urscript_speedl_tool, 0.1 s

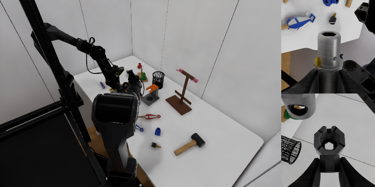R -26 461 634, 2 24 97, -28 -93 23, 20. L -112 490 581, 50 60 -63, 47 -80 -39, 18. Camera 696, 0 67 75, 100 0 0

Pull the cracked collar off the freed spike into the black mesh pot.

speedl(in_tool([-0.092, 0.052, 0.101, 0.27, -0.01, -0.45]), a=5) # right
rq_move(255) # right
speedl(in_tool([-0.025, -0.024, -0.028, 0.02, -0.09, 0.00]), a=5) # left
rq_move(255) # left
